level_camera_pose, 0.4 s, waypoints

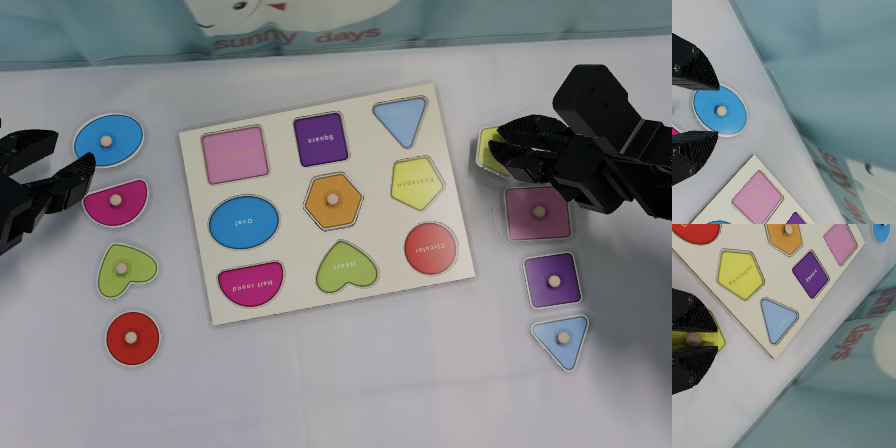R 184 901 251, -53 77 36, 56 0 83, 12. L -280 866 228, 33 76 56, 86 0 -51, 37. Camera 952, 0 98 18, 100 0 0
R546725313447577536556500583012 L430717307533576556586500449037

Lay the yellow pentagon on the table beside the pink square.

R551728315447576536557500582000 L428714304533576556586500449038
